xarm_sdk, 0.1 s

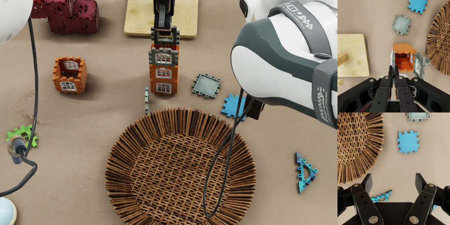R 463 -142 121, 0 0 -100, 91 -42 0, 72. L 594 33 148, -1 0 -100, -100 4 1, 6. Camera -7 2 867, 50 2 -86, 4 -100 0
right.set_servo_cartesian([462.5, -142.0, 121.4, 180.0, 0.2, 65.5])
right.set_gripper_position(695)
left.set_servo_cartesian([594.3, 32.6, 147.8, 179.5, 0.1, -92.3])
left.set_gripper_position(57)

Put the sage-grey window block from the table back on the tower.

right.set_servo_cartesian([462.5, -142.1, 121.3, 180.0, 0.2, 65.4])
right.set_gripper_position(701)
left.set_gripper_position(196)
